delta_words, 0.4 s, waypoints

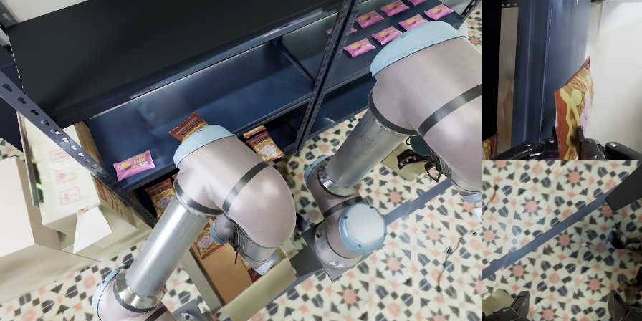R 605 886 420, 0 100 2, -100 0 7, 87. L -105 866 491, -40 31 86, -23 -95 23, 19. Camera 1481, 0 89 45, 100 0 0

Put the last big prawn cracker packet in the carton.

R right 0 tipaway 0 close 1 L right 48 up 32 near 62 tipnear 11 cw 18 tipleft 6 close 19
